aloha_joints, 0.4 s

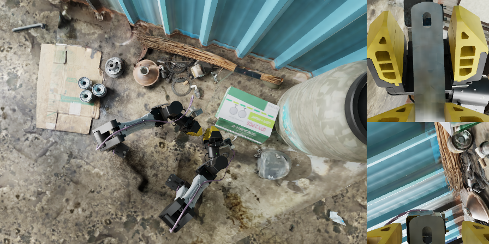R joints -13 70 21 34 -49 99, 332 -176 184, 78 59 -18, -34 18 -92, 45. L joints -34 102 58 25 60 -92, 286 -136 211, -9 -98 -16, 31 -18 93, 21. Camera 244 -76 1467, 4 2 -100, 52 -85 0
[-0.590, 1.780, 1.013, 0.440, 1.044, -1.611, 0.22, -0.221, 1.225, 0.369, 0.592, -0.854, 1.730, 0.47]

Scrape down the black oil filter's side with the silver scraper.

[-0.590, 1.780, 1.013, 0.440, 1.044, -1.611, 0.00, -0.215, 1.226, 0.369, 0.619, -0.827, 1.739, 0.48]
